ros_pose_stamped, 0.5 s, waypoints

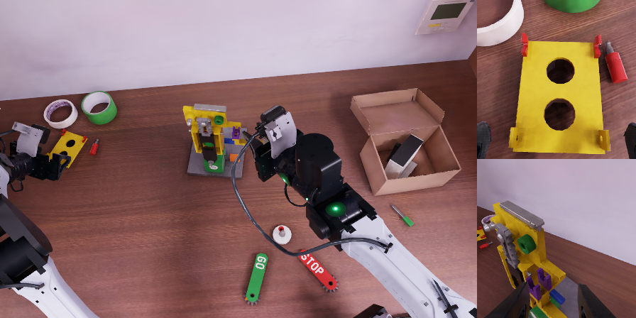R 380 -54 304, 83 50 -24, 52 -86 0, 34. L 517 475 60, 63 -29 -72, -41 -91 1, 90. Camera -1 1 919, 47 -3 -88, -9 -100 -2
right_pose: {position: {x: 0.3797, y: -0.0540, z: 0.3038}, orientation: {x: -0.758, y: -0.210, z: -0.594, w: 0.167}}
right_gripper: {position: 0.0342}
left_pose: {position: {x: 0.5172, y: 0.4748, z: 0.0598}, orientation: {x: 0.908, y: -0.192, z: 0.363, w: 0.082}}
left_gripper: {position: 0.0902}

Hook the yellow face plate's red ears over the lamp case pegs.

right_pose: {position: {x: 0.3798, y: -0.0542, z: 0.3037}, orientation: {x: -0.757, y: -0.210, z: -0.596, w: 0.168}}
right_gripper: {position: 0.0340}
left_pose: {position: {x: 0.5239, y: 0.4685, z: 0.0650}, orientation: {x: 0.899, y: -0.208, z: 0.376, w: 0.082}}
left_gripper: {position: 0.0906}
